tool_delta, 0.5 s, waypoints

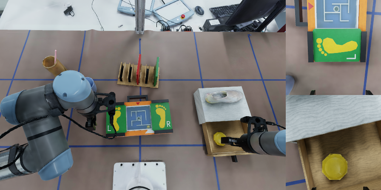R 432 705 22, 0 100 3, 98 0 -18, 82. L -199 624 139, -11 99 -1, 7 0 -100, 88. Camera 820, 2 94 35, 100 -2 0

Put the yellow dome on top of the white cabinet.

R508494502500497503501 L500500500500500500500
